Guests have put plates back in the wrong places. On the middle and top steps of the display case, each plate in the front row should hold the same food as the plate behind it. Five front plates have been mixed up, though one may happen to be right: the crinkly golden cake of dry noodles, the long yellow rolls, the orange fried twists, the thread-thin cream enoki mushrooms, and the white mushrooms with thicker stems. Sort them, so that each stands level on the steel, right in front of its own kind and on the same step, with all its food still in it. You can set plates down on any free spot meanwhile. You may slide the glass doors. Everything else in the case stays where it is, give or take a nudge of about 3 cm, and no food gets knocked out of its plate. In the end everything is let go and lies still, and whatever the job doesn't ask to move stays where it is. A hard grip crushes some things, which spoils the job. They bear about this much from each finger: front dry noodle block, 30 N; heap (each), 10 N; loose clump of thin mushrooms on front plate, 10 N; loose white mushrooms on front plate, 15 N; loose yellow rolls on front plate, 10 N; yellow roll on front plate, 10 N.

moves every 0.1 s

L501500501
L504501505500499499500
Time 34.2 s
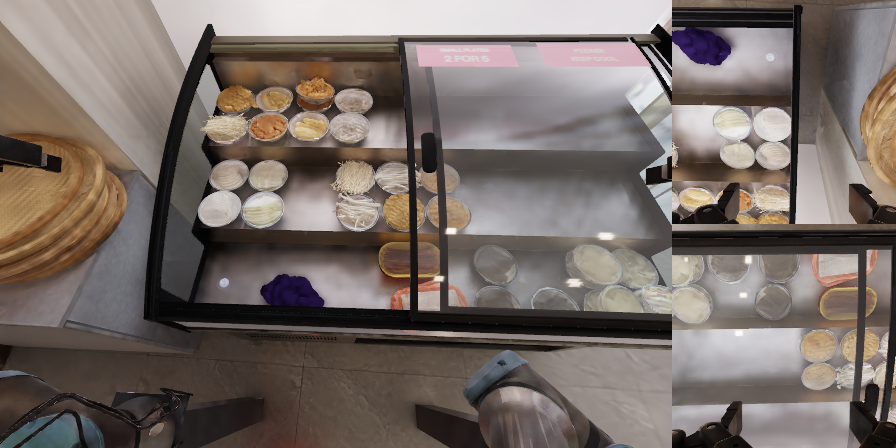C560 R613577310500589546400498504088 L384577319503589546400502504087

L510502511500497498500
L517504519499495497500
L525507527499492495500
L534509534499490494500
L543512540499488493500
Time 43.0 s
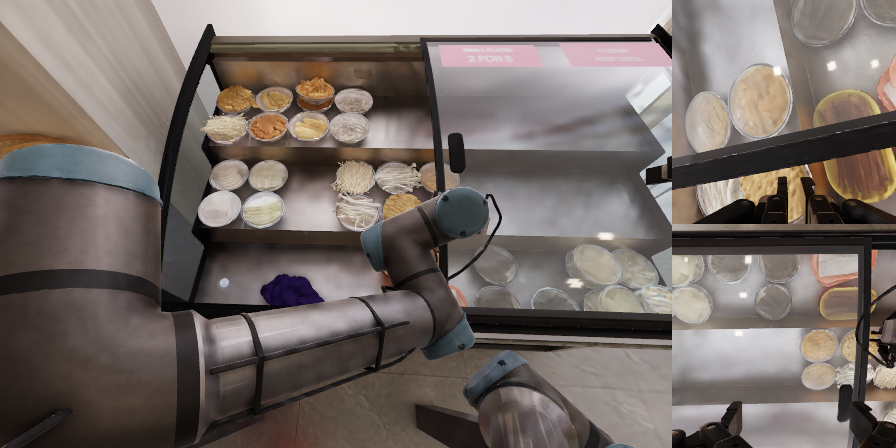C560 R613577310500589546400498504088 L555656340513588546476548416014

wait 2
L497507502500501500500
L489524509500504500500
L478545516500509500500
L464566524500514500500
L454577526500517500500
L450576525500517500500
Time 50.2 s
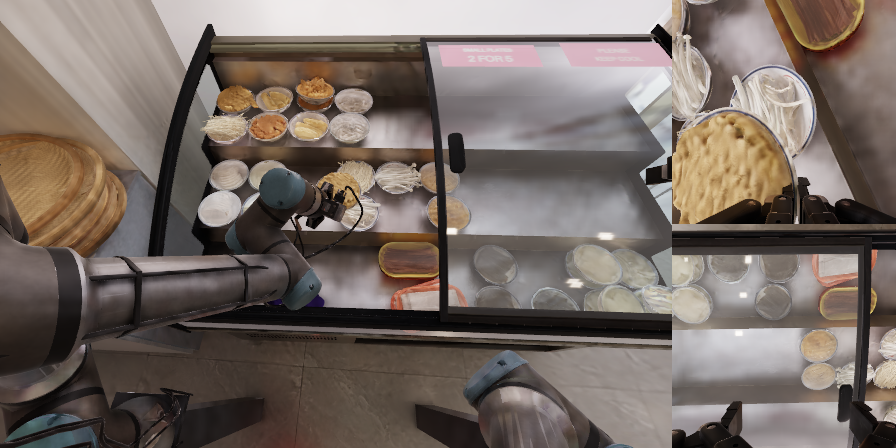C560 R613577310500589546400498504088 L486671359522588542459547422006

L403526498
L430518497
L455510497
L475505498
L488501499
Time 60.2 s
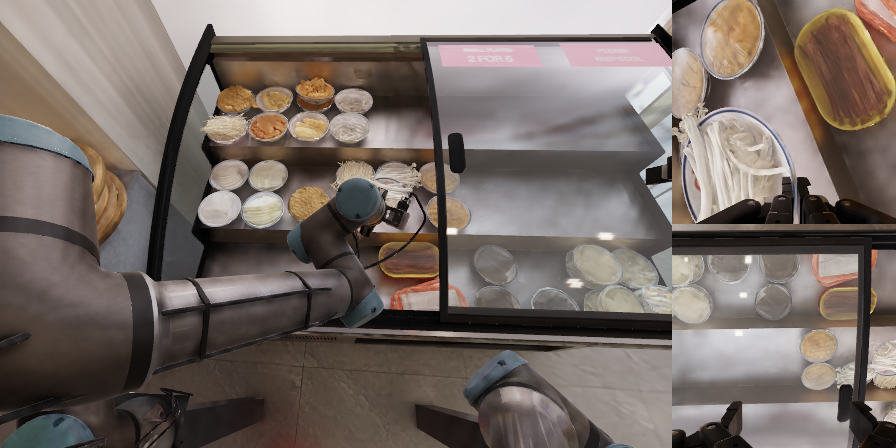C560 R613577310500589546400498504088 L524667352522588543461548422007

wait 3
L499502500
L499502500
L499502500
hold
hold
L504505500
L509509500
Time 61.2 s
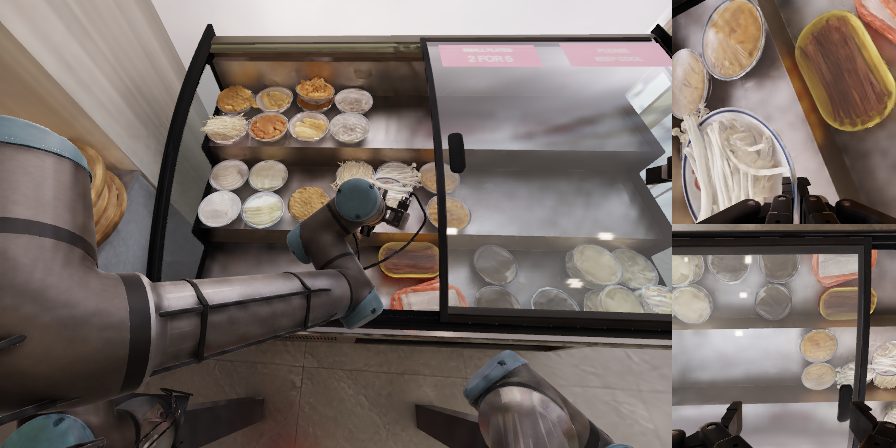C560 R613577310500589546400498504088 L524667352522587543461549422007

L514512499500501501493
L518513498
L520514498
L520515498
L517512498
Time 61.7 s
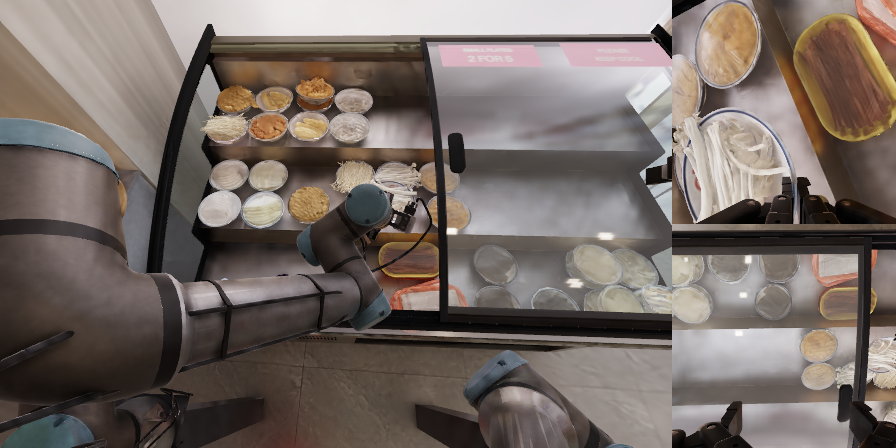C560 R613577310500589546400498504088 L529671351522588543460548422007

L517512498499501500493
L517512498
L518513498
L519515497
L520515497499501501493
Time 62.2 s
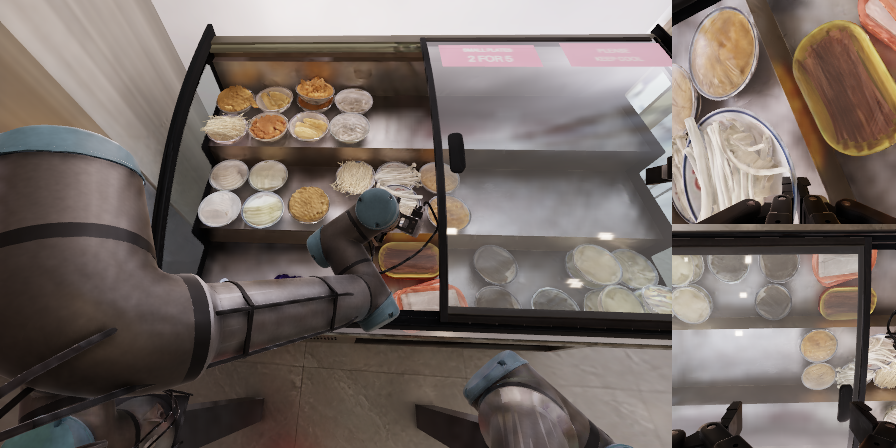C560 R613577310500589546400498504088 L534675351522588542459548422007

L521516497
L517513497
L514515499
L511517501
L509519503
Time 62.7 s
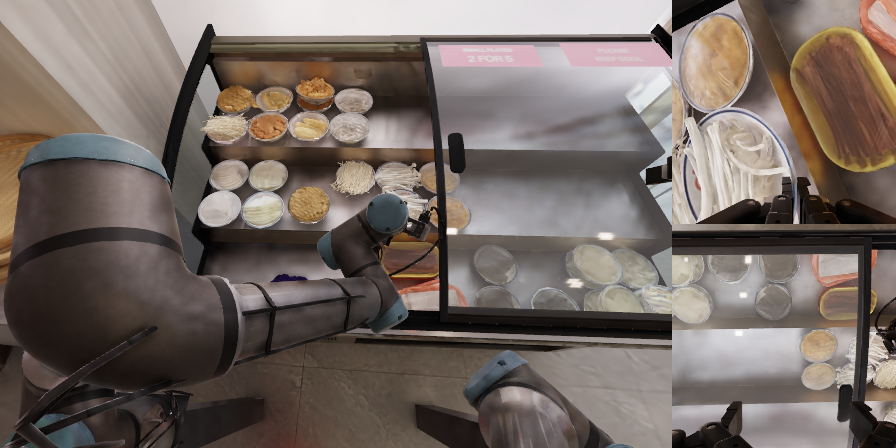C560 R613577310500589546400498504088 L538680350522588542459547422007

L509521504
L509522505
L507517504
L505517505
L503518505
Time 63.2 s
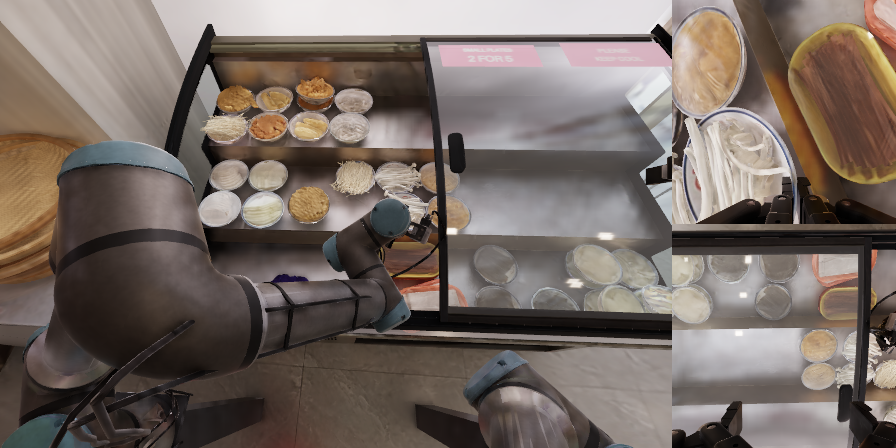C560 R613577310500589546400498504088 L540685352522588542459547422007

L502518505
L501518505
L501515504
L501512504
L500508502500500500514
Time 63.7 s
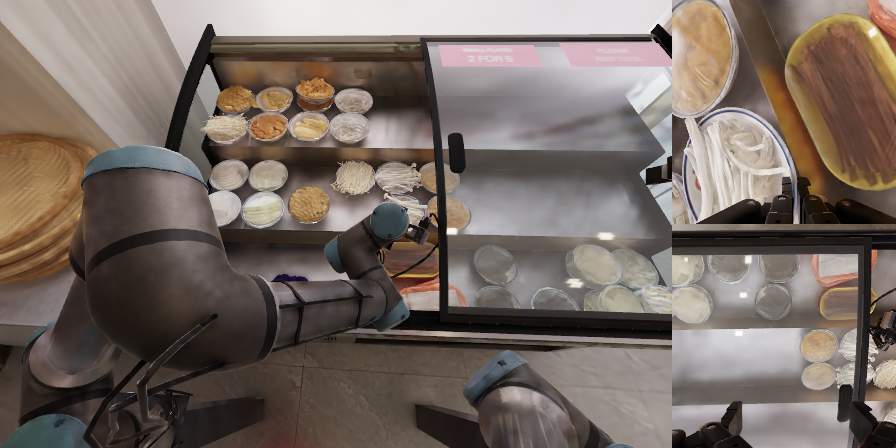C560 R613577310500589546400498504088 L541690353522588542459547422007

L500505501500500500507
L500503500500500500507
L500502500500500500507
L500502500
L499502499
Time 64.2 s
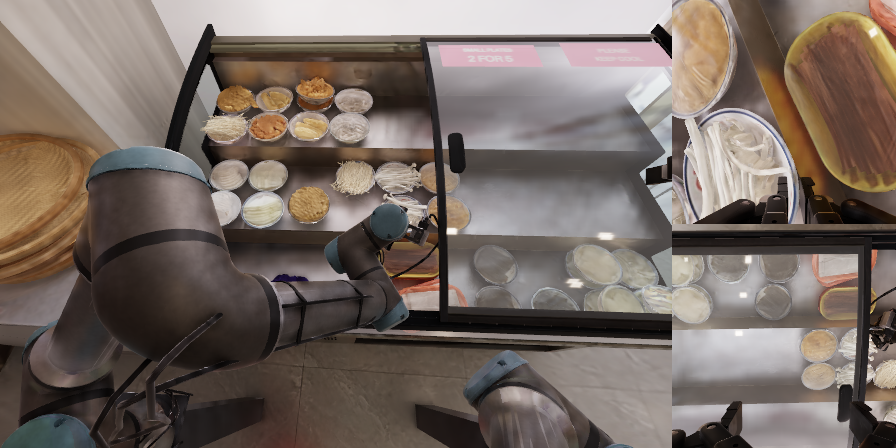C560 R613577310500589546400498504088 L541691353522588542459547422013

L497495496
L496487493
L493474487
L492460482
L483453490
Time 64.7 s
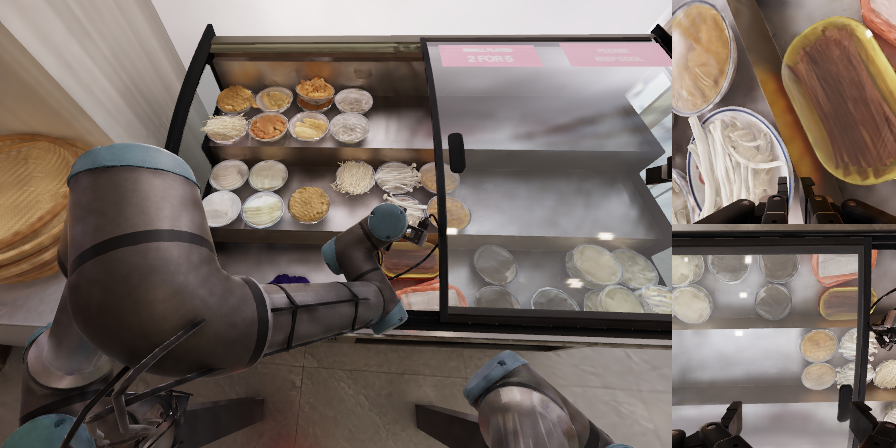C560 R613577310500589546400498504088 L539688351521588542458547422013

L475448499500498500500
L462447511500496500500
L451446520500494500500
L441446527500492500500
L436446531500491500500
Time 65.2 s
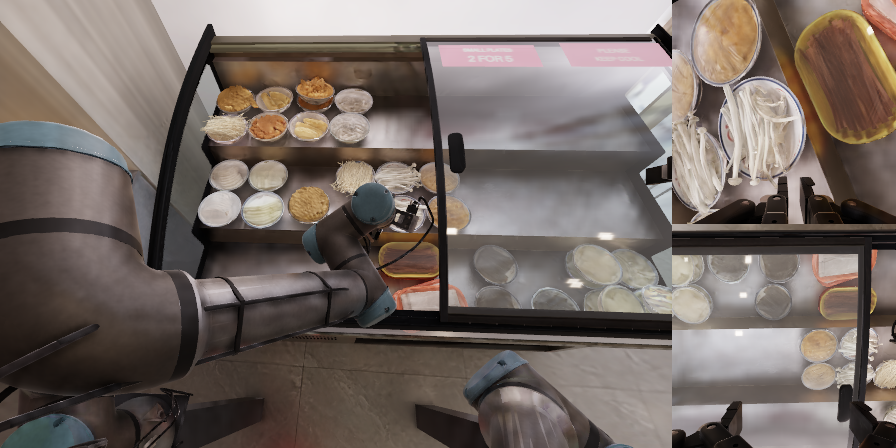C560 R613577310500589546400498504088 L527672353519588543462547420013

L449458524500493500500
L464470517501495500500
L479482509
L489490505
L495494502
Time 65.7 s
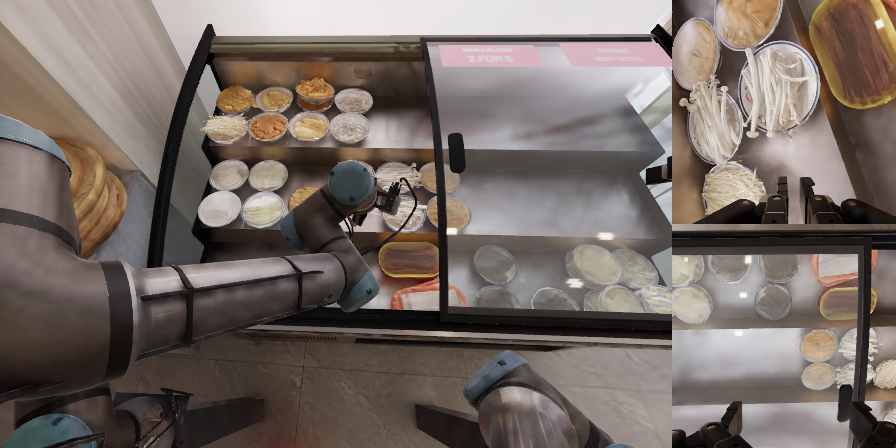C560 R613577310500589546400498504088 L517664358517588544466547419013

L498496501
L499497501
L500498500
hold
hold
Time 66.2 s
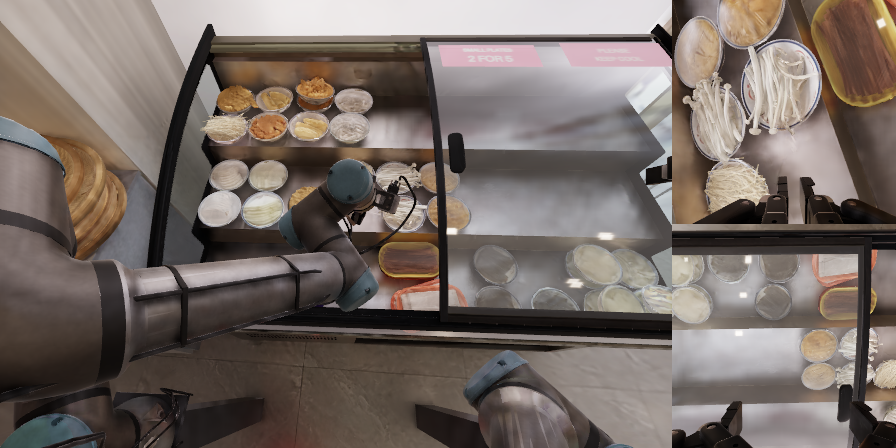C560 R613577310500589546400498504088 L517663359517588544466547419013

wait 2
L494500507499499500500
L475499527499496499500
L446497556500491499500
L409495586500485499500
L419496576500487500500
L389495592500483500500
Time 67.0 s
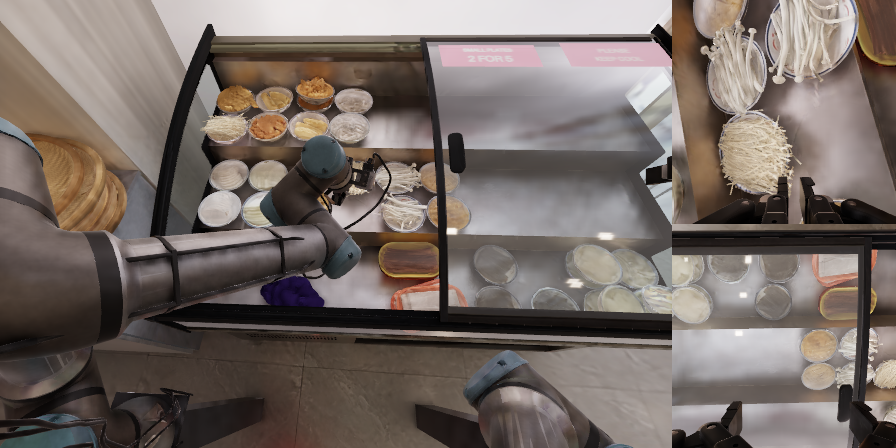C560 R613577310500589546400498504088 L500661375513588546475548416013

L413496568500487500500
L380495583500483500500
L405496562500487500500
L370494574500482500500
L398496555500486500500
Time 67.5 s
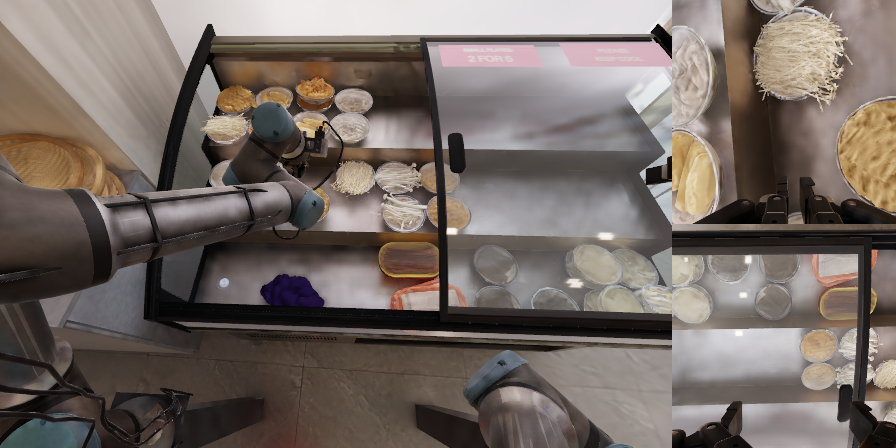C560 R613577310500589546400498504088 L468659397506588547488548413013

L366494562500483500500
L396496546500487500500
L370495548500484500500
L401497535500488500500
L384496534501486500500
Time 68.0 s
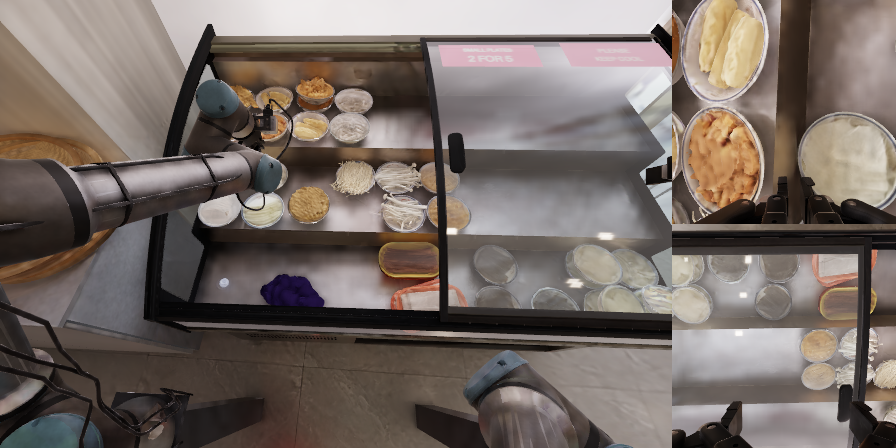C560 R613577310500589546400498504088 L433657412498588548502548412013

L385496529501487500500
L399497523501488500500
L426498516500491500500
L454499510500495500500
L475500505
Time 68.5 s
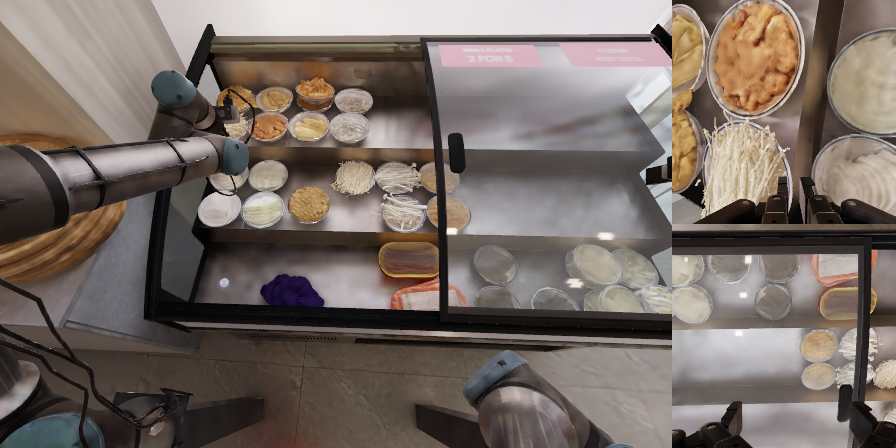C560 R613577310500589546400498504088 L407656418493587548511549413013

L488501502
L494502501
L498502501
L499502500
hold
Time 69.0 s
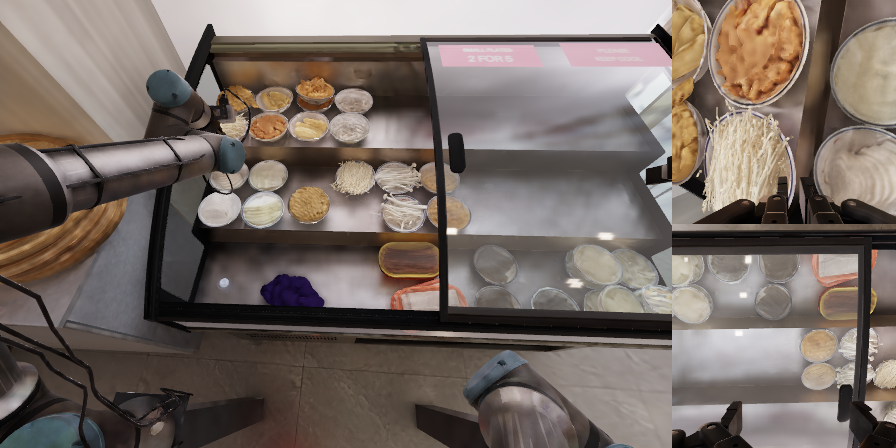C560 R613577310500589546400498504088 L404656419493587548512548413013

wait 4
L500505503
L499510505
L498515508
L497518510
L497516510
